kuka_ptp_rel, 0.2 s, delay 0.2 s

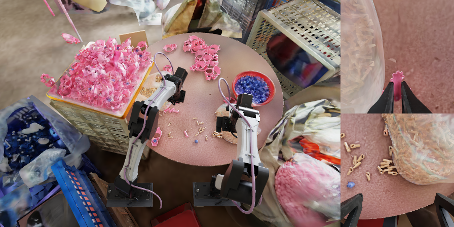R joints -17 77 59 -58 -3 -10, 261 -269 139, 25 -2 -97, -10 -99 -1, 89. L joints -27 137 118 -58 -3 -13, 469 -22 55, 23 -5 -97, -22 -97 0, 9. Camera -101 -11 975, 47 2 -88, -1 -100 -2

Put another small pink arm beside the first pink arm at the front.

R: GRIP(89.3)
L: PTP_REL {A1 -0.32, A2 -0.63, A3 -1.02, A4 0.44, A5 -0.15, A6 -0.37}
L: GRIP(3.9)
